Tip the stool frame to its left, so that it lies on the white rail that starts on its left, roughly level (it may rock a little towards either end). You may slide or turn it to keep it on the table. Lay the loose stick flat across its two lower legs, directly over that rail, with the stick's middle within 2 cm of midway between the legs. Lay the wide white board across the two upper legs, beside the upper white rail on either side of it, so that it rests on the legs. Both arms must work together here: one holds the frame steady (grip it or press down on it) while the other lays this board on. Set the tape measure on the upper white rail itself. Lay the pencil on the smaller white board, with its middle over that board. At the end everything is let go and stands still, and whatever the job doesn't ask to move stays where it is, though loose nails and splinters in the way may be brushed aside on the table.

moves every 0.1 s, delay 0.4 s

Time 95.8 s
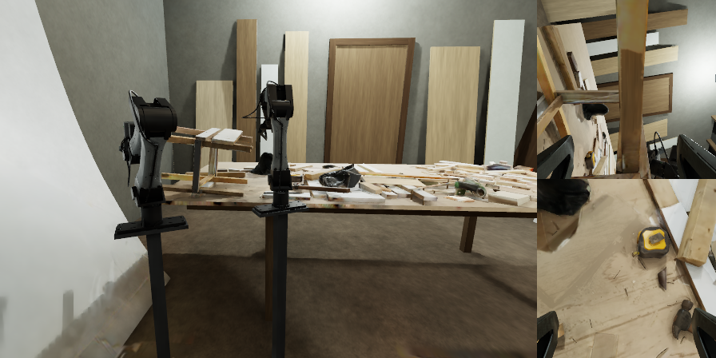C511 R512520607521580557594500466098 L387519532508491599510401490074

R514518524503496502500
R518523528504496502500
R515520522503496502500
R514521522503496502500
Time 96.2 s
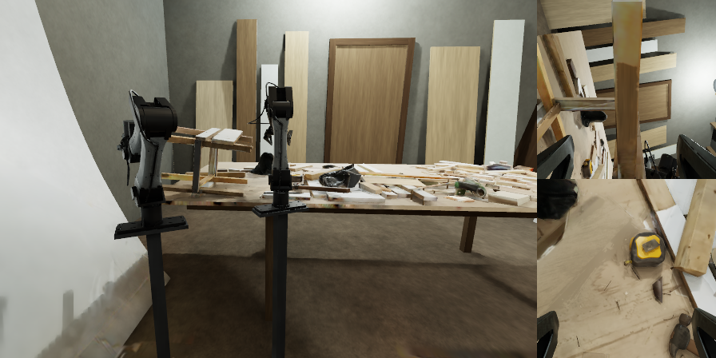C511 R519528613522580556594499465098 L385518532505490599509401490074

R514520523504496501500
R517523524504496501500
R515521520503496501500
R513518518504496502500
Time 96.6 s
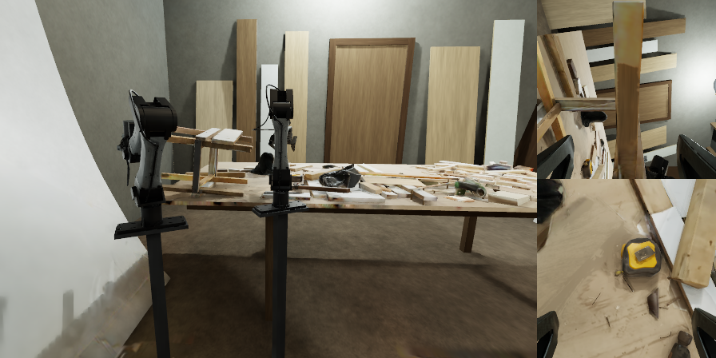C511 R526536618523580555593498464098 L384518533505490599509401490074

R509513517504496502500
R508512516504496502500
R507512515503496502500
R505511512503496502500
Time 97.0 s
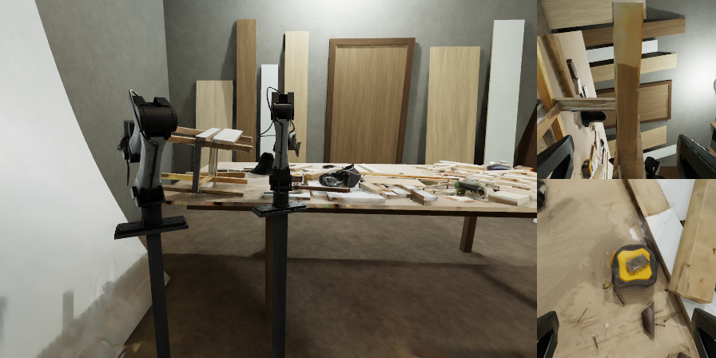C511 R532544623525579556593497463098 L384518533505490599509401490074

R503508511503496502500
R503507510503496502500
R502507510502496502500
R502508509502496502500
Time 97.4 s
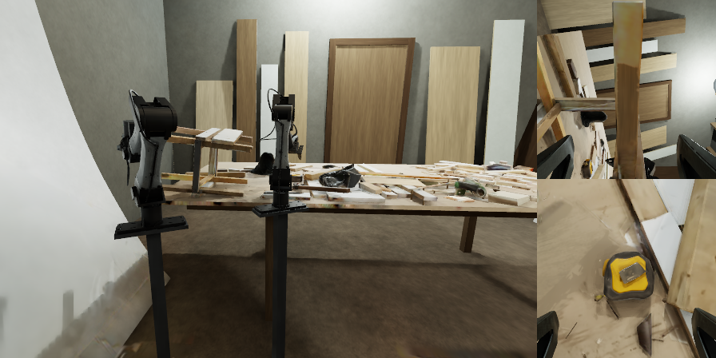C511 R536548626526578557593496462098 L384518533505490599509401490074

R502508508502496502500
R501506507502496503500
R500503507502496503500
R499502506502496503500
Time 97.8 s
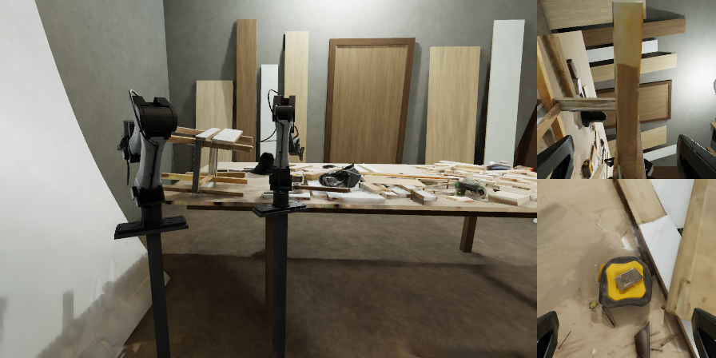C511 R538550627527577557593496462098 L384518533505490599509401490074

R497501506501496503500
R497501505501496503500
R497501505501496503500
R497501505501496503500
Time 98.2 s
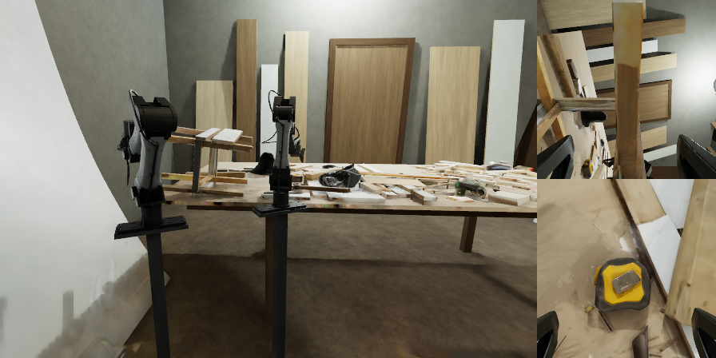C511 R539552628527577558593496462098 L384518533505490599509401490074

R497500505501497502500
R498499504
R498496504
R500495503
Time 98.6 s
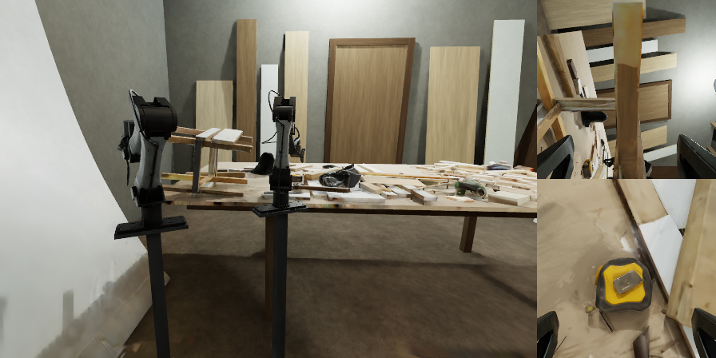C511 R539552628526577558593497463098 L384518533505490599510401490074

R501495503
R501495502
R501496502
R501497501
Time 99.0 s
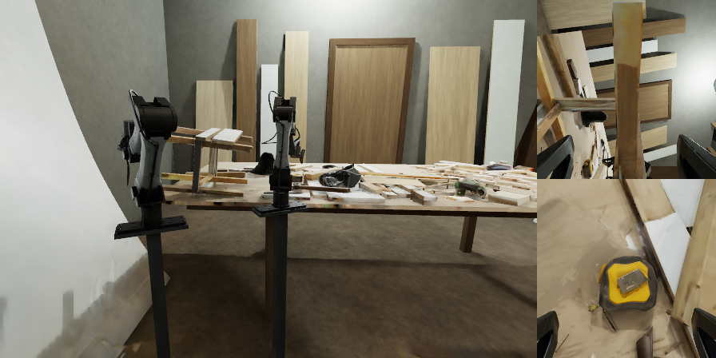C511 R538554629523578558594498465098 L384518533505490599510401490074

R501498501
hold
hold
hold
